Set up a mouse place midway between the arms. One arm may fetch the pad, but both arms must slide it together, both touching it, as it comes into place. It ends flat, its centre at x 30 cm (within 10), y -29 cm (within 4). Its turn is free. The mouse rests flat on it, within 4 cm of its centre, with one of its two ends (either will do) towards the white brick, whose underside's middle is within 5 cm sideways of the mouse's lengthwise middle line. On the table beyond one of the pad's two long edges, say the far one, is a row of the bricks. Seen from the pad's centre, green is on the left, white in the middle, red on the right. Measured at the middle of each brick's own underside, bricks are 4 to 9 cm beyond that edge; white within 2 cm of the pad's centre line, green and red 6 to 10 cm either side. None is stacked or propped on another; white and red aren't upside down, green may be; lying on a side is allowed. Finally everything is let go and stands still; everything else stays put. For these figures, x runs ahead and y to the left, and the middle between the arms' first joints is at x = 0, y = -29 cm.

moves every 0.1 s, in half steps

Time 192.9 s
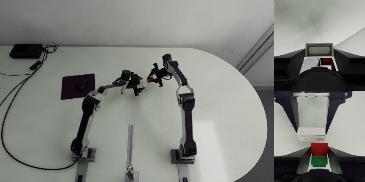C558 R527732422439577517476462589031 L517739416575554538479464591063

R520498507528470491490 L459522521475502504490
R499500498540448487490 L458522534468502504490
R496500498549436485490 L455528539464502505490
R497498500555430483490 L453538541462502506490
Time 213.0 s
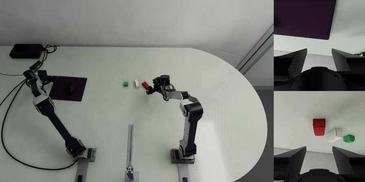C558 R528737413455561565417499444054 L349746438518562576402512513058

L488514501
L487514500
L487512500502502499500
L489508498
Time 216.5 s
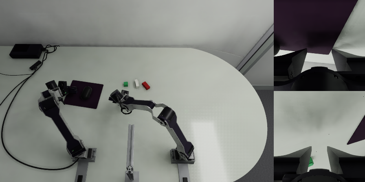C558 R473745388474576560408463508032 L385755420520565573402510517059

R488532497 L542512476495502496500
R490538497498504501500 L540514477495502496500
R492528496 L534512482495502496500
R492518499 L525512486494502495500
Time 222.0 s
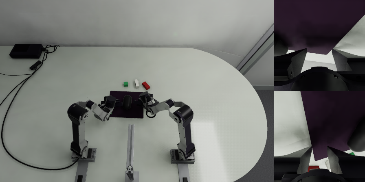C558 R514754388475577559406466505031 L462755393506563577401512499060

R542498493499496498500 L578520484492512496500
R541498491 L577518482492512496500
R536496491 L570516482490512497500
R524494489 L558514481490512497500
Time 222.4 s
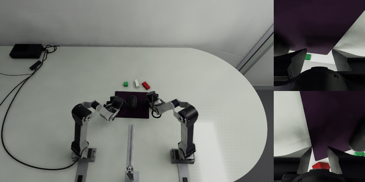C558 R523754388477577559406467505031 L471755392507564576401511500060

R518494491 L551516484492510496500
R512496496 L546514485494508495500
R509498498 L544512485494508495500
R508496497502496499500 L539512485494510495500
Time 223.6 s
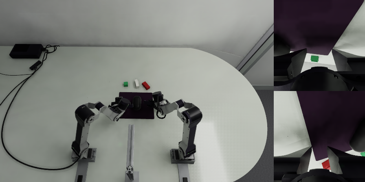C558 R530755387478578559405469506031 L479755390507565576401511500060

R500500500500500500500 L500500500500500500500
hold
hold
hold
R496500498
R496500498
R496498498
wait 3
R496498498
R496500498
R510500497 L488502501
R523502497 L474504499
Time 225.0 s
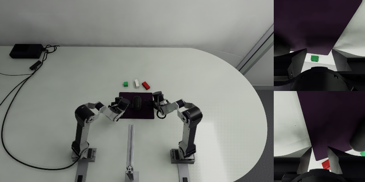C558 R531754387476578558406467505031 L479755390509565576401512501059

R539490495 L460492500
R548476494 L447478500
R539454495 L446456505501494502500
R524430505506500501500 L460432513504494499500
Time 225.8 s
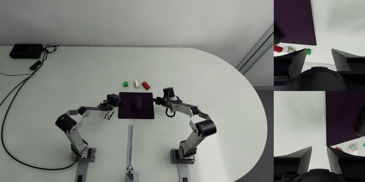C558 R543741383478582554405470508030 L467743386508570571400509502058

R503442518513498500500 L490434523512496496500
R498462517511500502500 L494458522512496496500
R495474514510498500500 L496474518510496497500
R496476515510498500500 L495478516509496498500
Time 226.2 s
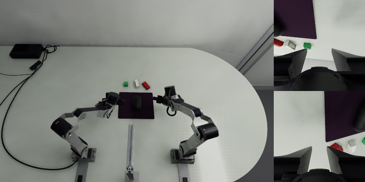C558 R544738383478581555405469508030 L467738387508569572401510502058

R496476515510498500500 L495480516509496498500
R496476515510498500500 L495480516509496498500
R497480512508500501500 L497486512506498498500
R498488507 L499490508
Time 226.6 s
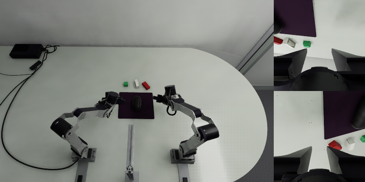C558 R544736384478579557405469506030 L466737388508567574401511501058

R498494504 L499492506
R500496503 L500496503
hold
hold
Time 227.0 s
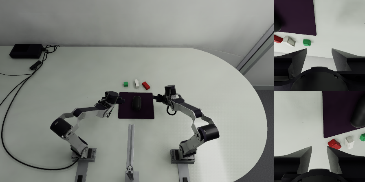C558 R543735385478579557405469506030 L466736389508566574401511501058

hold
hold
hold
hold
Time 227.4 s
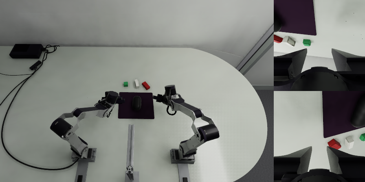C558 R543735385478579557405469506030 L466736389508566574401511501058

hold
hold
hold
hold
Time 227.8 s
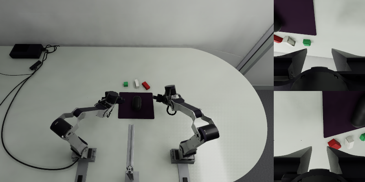C558 R543735385478579558405469506030 L466736389508566574401511501058

hold
hold
hold
hold
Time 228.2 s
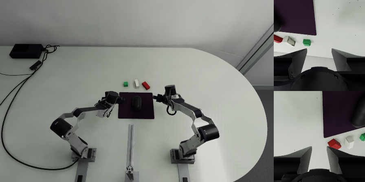C558 R543735385478579558405469506030 L466736389508566574401511501058

done
